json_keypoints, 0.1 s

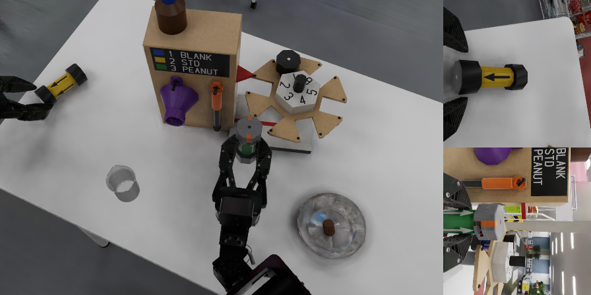R 509 107 116, 96 29 -4, 29 -96 2, 32. L 450 583 21, 67 -23 -71, -33 -94 -1, 64. Camera 158 -4 826, 39 19 -90, 43 -90 0
{"right": {"points": [393.8, 72.4, 120.2, 501.0, 132.1, 115.5, 516.1, 82.5, 116.5]}, "left": {"points": [369.8, 610.0, 106.4, 436.1, 543.2, 20.9, 463.6, 622.6, 21.5]}}

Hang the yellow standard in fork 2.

{"right": {"points": [393.8, 72.4, 120.2, 502.7, 126.4, 115.6, 514.3, 88.5, 116.5]}, "left": {"points": [371.0, 607.6, 103.7, 443.0, 554.5, 19.2, 460.7, 605.4, 19.5]}}
